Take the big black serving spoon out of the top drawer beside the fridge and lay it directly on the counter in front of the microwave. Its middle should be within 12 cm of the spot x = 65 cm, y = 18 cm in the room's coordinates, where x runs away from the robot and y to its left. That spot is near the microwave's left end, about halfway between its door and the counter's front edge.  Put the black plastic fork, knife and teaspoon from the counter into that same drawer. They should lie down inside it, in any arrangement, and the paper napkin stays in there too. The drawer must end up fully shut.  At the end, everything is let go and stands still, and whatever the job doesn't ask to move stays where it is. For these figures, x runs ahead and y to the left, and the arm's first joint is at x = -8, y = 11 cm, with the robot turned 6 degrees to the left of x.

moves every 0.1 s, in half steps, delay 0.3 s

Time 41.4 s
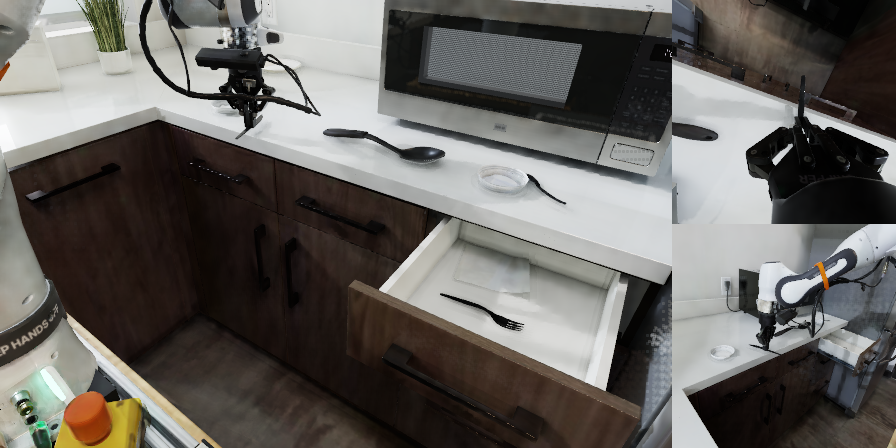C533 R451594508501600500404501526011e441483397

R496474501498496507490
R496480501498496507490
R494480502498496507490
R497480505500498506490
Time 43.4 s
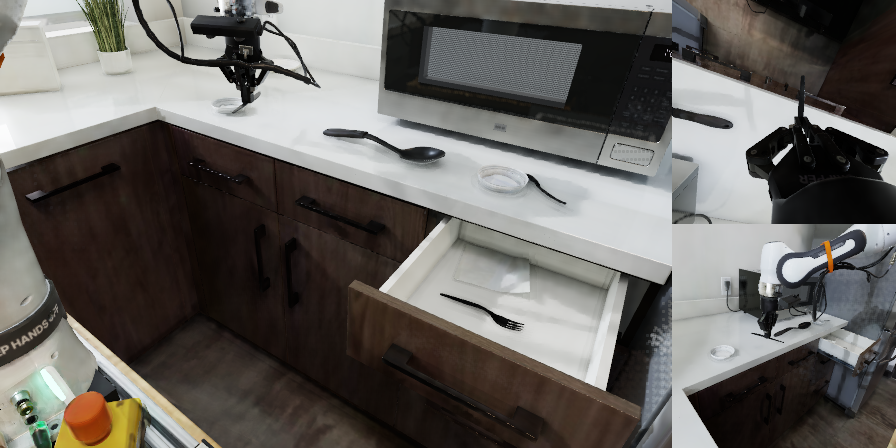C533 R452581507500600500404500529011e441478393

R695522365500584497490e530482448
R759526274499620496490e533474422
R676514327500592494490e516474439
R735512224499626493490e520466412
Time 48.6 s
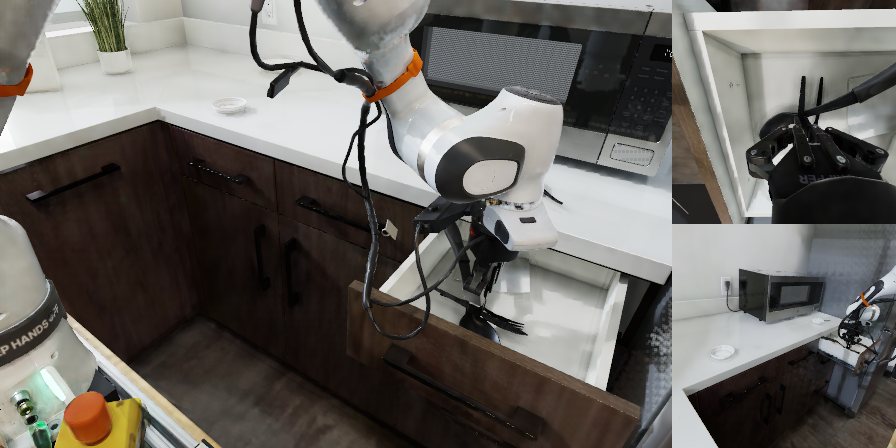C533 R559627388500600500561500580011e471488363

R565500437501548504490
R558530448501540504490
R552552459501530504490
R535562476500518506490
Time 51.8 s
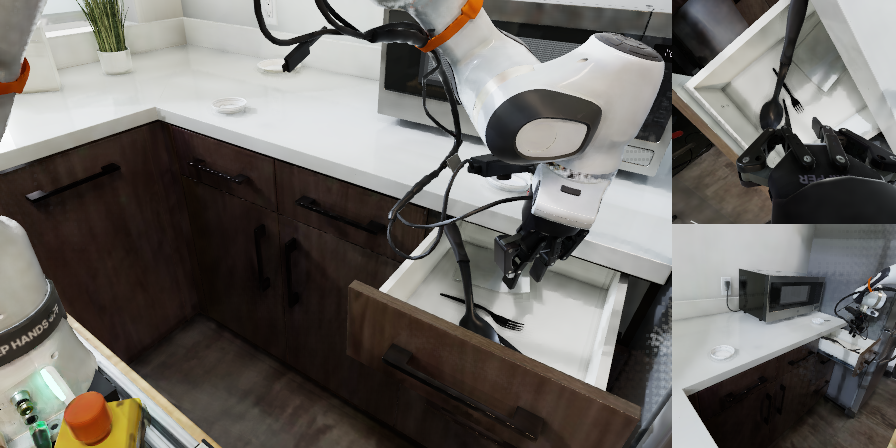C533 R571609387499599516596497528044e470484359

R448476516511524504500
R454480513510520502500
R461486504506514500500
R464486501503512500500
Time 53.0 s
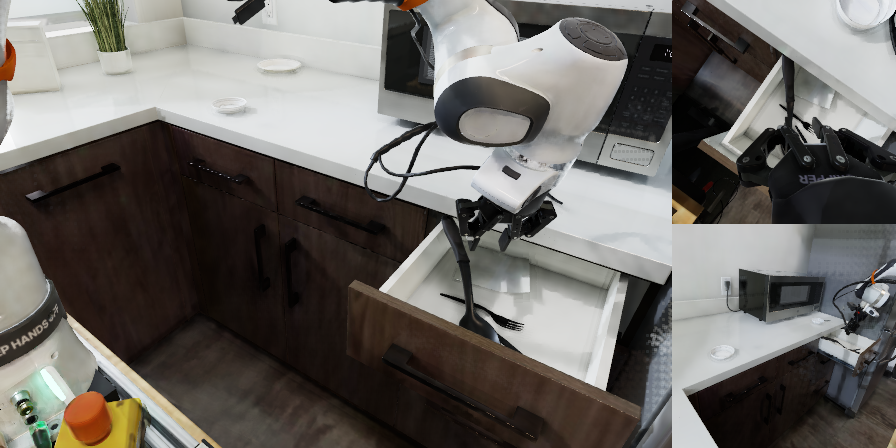C533 R560602398500594534600500499044e462476357

R475494489
R477494491
R479494491
R484496493
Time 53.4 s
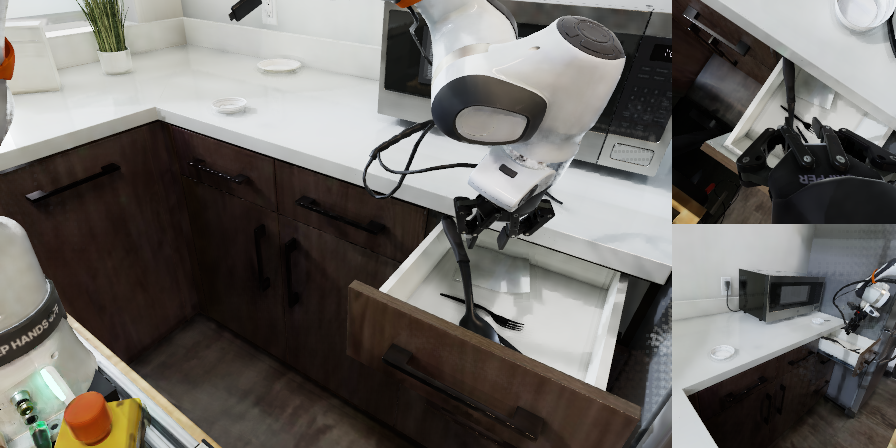C533 R560601398500594535600501498044e462476357

R489500496
R496502498
hold
R504504502
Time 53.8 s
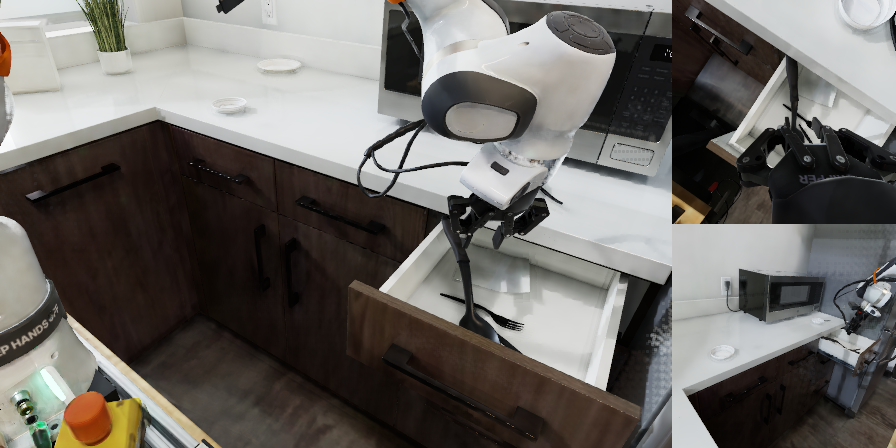C533 R557601397501594534600500497044e460474357

R504502502
R504502502
R504502502
R504502502
R504502502
R504502502
R504502502
R505530515500496500494
R505556527500492500494
R506580537500490500495
R508596540500490500500
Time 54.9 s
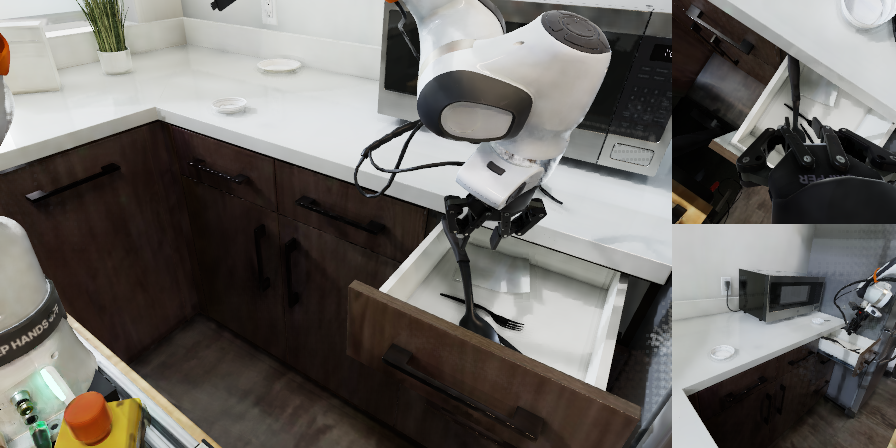C533 R556601397501594534600500497043e459474357

R512600539502492499500
R514596538502494499500
R516578531500494497500
R516558525500494497500
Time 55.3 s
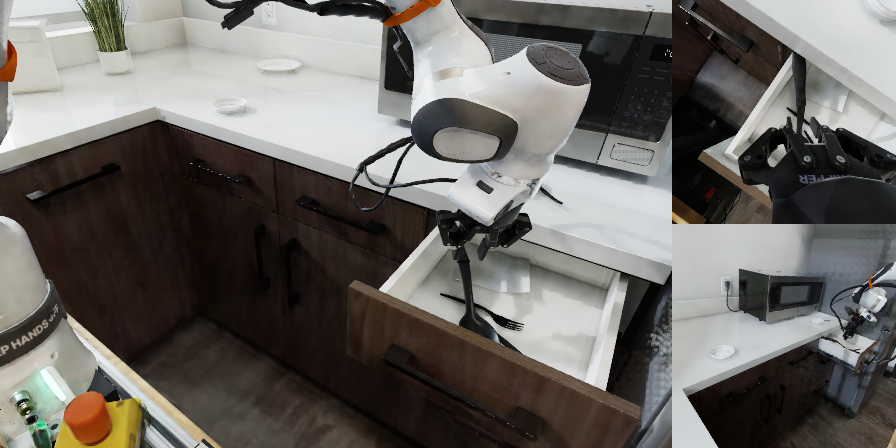C533 R555611402499594534600501499038e464478358

R516532518500494497500
R510518512502494499500
R508512509500494497462
R508506506500494497462
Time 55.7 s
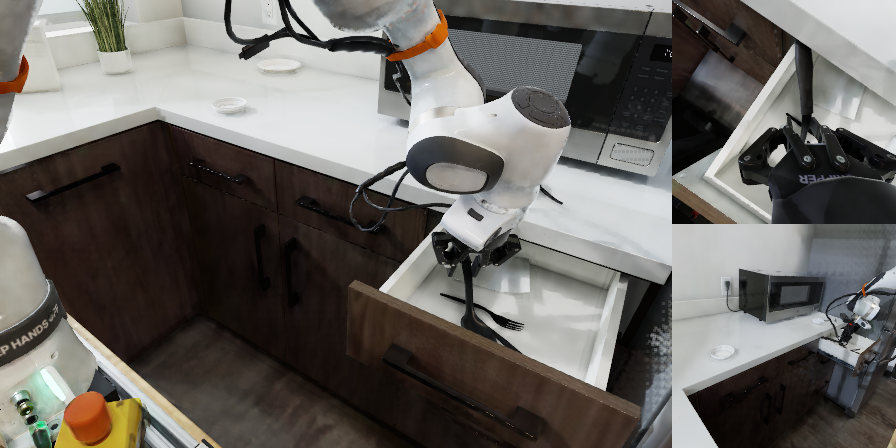C533 R556622405499594534600501499038e469484360

R508504506500494497465
R508504506500494497476
R507504505500494497481
R505504506500496500481
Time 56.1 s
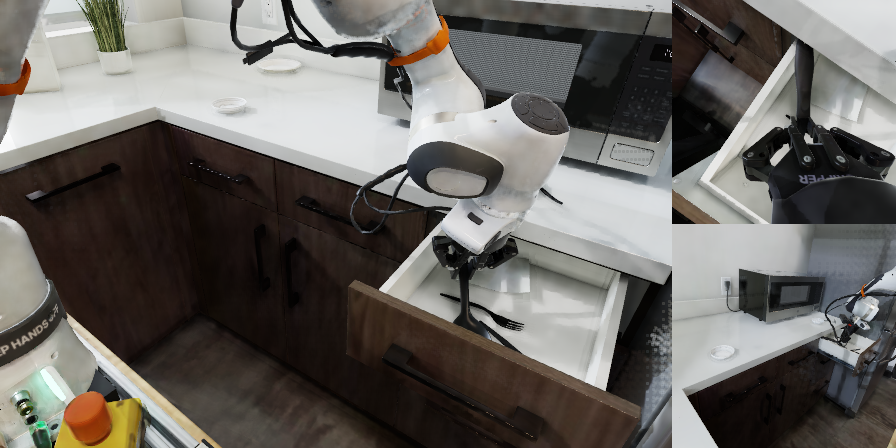C533 R556623406499594534600501499021e470486361

R504504505500498500481
R501504504
R500504506
R500504506
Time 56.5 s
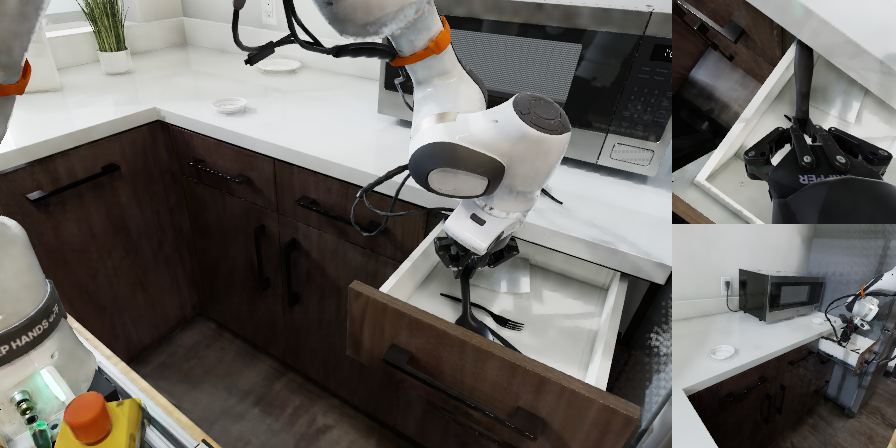C533 R557623406500594534600500501019e471486361

R498504504
R502494496493496501490
R505484488486490502490
R506476479482480500490
R505470472479476500490
R501470465480470501490
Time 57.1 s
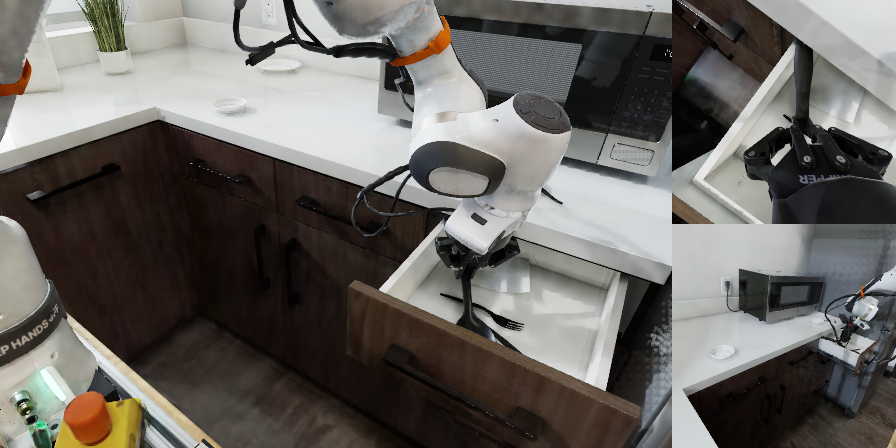C533 R558623406500594533600499503019e470486362

R501472457480468501490
R500472453482464500490
R500472450483460499490
R500470453483458499490
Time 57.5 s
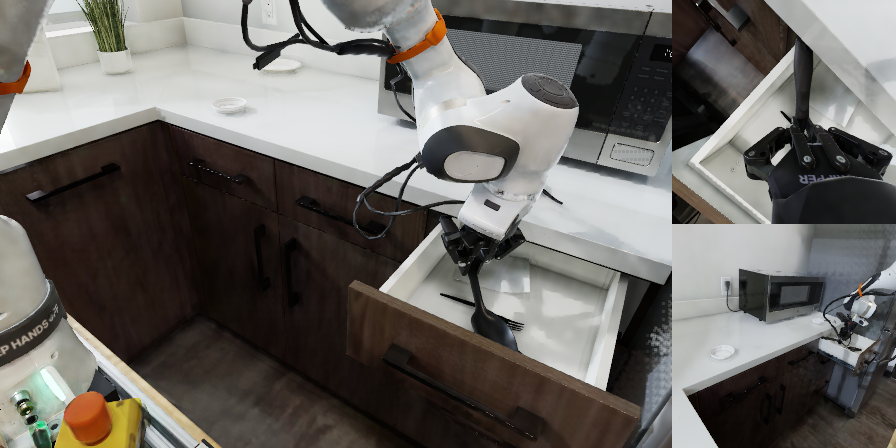C533 R559620406498597526599498516019e470486364

R501466455483458499490
R501434465482464497490
R502402475480468496490
R502364487482472494490
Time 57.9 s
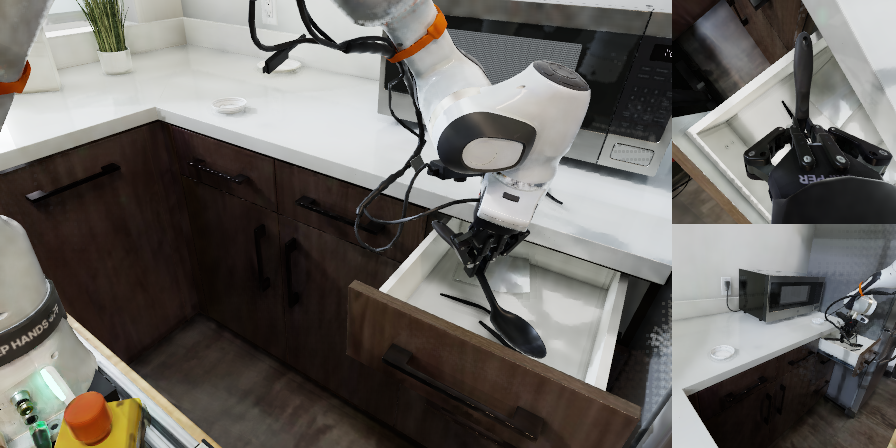C533 R561618403495598519594498535019e469486364

R502336496482474494490
R499326496482476494490
R498330494482478494490
R494382481485484497490
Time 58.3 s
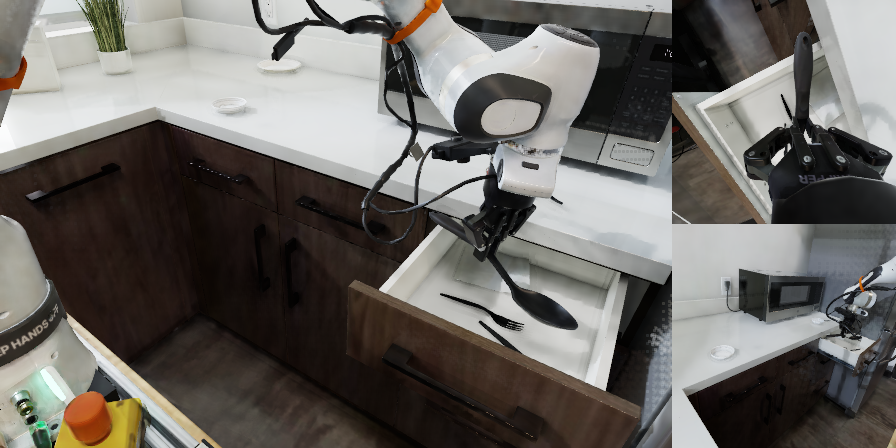C533 R563607404496599512587498550019e467483365

R491432471487492500490
R490474461490496501490
R492492457490498501490
R493494458490500501490
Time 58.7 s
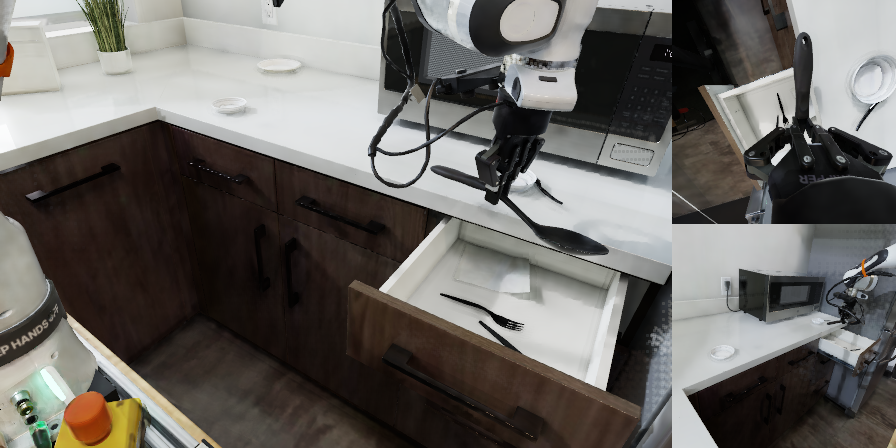C533 R564585409498600507581497559019e460477365

R492494460490500501490
R491494468493500501490
R490492479
R491492489
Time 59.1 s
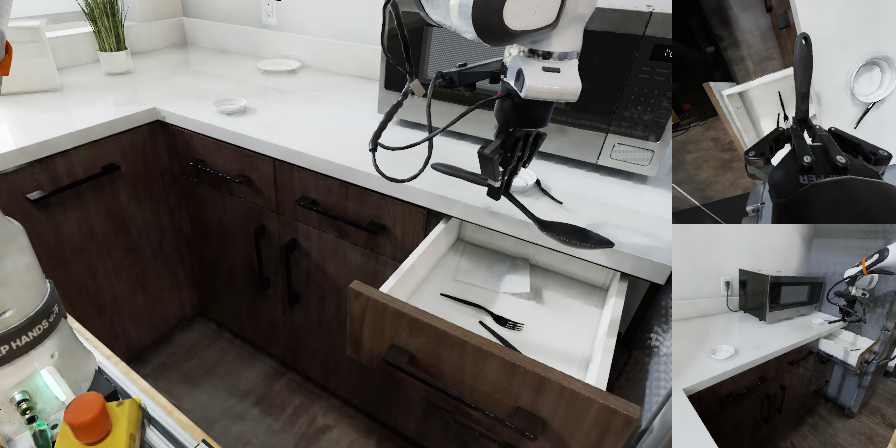C533 R564584407498600505580498560019e459476365

R490492495
R492494496
R496496498
hold
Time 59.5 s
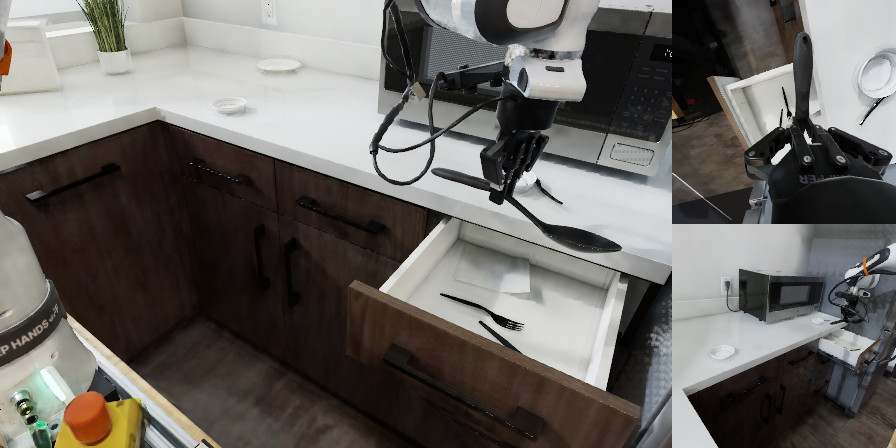C533 R564584404498600502579500561019e459476365

hold
R501502504
R501502504
R501502504
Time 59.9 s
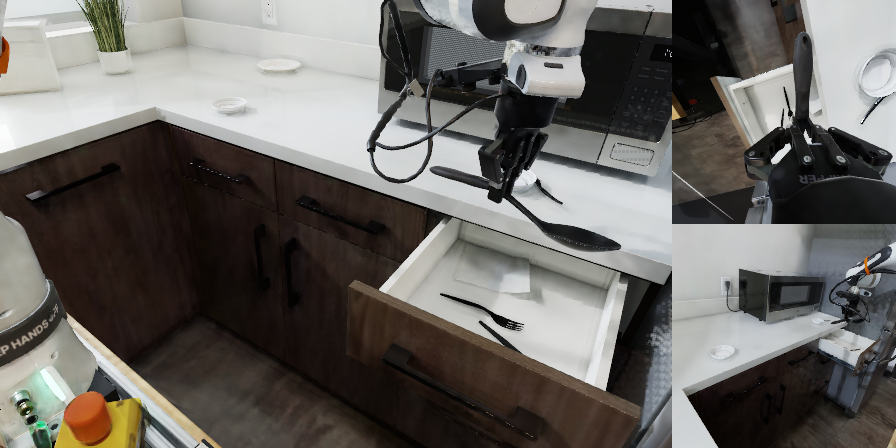C533 R563583403498600502580500561019e458475364

R503502503
hold
hold
hold
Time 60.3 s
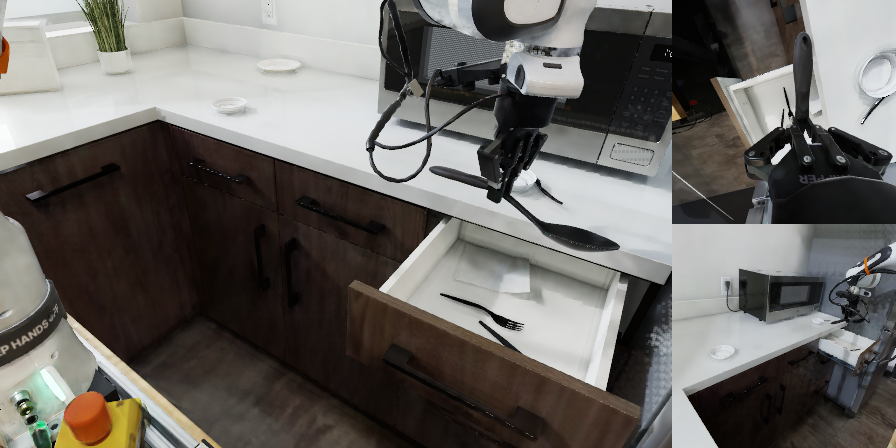C533 R563583404498600502580500560019e458475364

hold
R491502529500498500490
R477502556500494500490
R465500577499492498490
R459500587499492498490
R456500590497492497490
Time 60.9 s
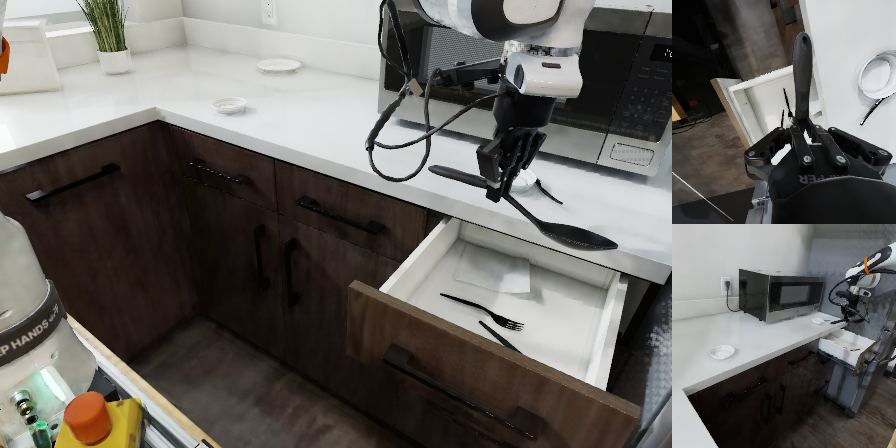C533 R562583405498600503579500561019e458475365

R456498587497490497490
R458498583497490497490
R459498582499490496490
R461498581499492496490
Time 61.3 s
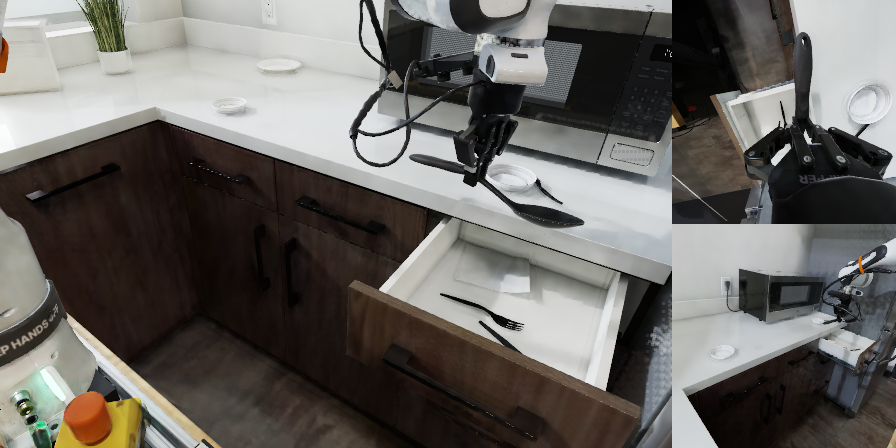C533 R556583418497600502577501564019e457475368

R461496583499492496490
R462496585499492496490
R465496588499490496490
R467496588499490496490
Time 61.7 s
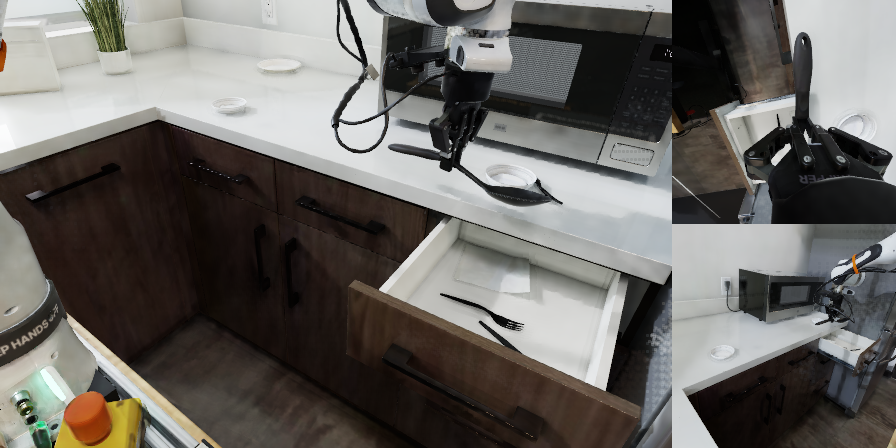C533 R549583431498600501573501568019e455475372

R470496591500490497490
R473498591500492497490
R473502594500492497490
R474504596499492498490
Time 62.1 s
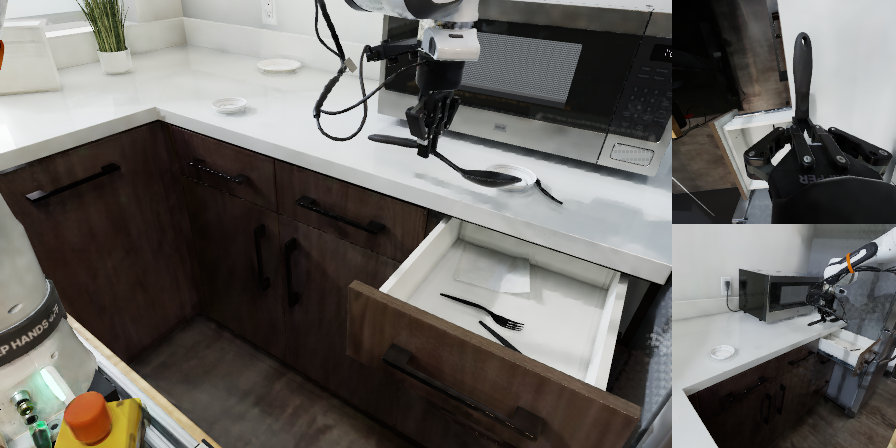C533 R541582444499600500570501572019e453475375

R474504596499490498490
R472504597497490500490
R471504596496490498490
R472504597496492498490
